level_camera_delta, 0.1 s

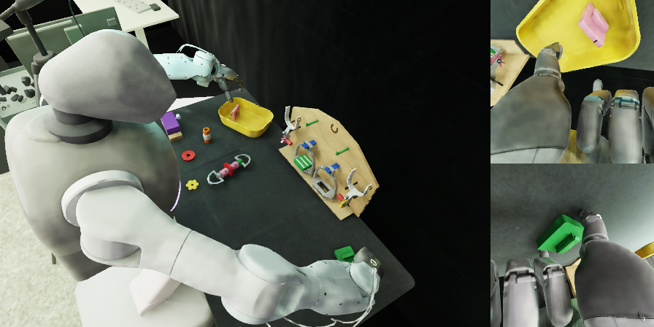R 336 916 327, -8 96 26, -96 0 -28, 76, tips -60 -53 201, -58 -143 201, -27 -79 96, -7 -82 91, 12 -87 82. L -55 792 1044, 17 98 -9, 42 1 91, 73, tips -60 54 197, -60 141 197, -26 79 97, -7 82 92, 11 86 82. Camera 926, 0 78 63, 100 0 0

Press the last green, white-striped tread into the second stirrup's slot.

R500500500500500500502t500499500i500501500 L500500500500500500502t500501500i500500500m500500500l500500500
